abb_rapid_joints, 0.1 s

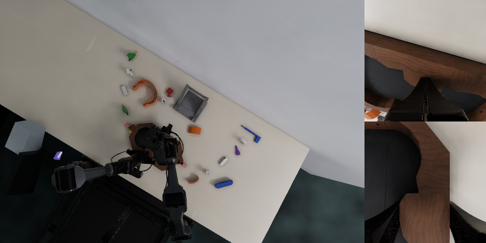R joints 36 132 -97 21 47 -64, 363 49 23, 5 37 -93, 100 -6 3, 58. L joints -52 101 -48 19 26 103, 237 56 43, 30 -13 -95, -14 97 -18, 0. Camera 399 -84 1314, 7 5 -100, 50 -86 -1
T_ROB_R: MoveAbsJ [36.2,131.7,-96.8,21.2,47.4,-63.8], vmax, fine, tool0;
T_ROB_R: g_MoveTo 57.9;
T_ROB_L: MoveAbsJ [-51.9,100.9,-48.1,18.5,26.3,103.1], vmax, fine, tool0;
T_ROB_L: g_MoveTo 0.0;

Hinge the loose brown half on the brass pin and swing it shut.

T_ROB_R: MoveAbsJ [36.2,131.6,-96.7,21.3,47.5,-64.3], vmax, fine, tool0;
T_ROB_R: g_MoveTo 75.6;
T_ROB_L: MoveAbsJ [-52.0,104.4,-46.5,17.9,24.0,102.6], vmax, fine, tool0;
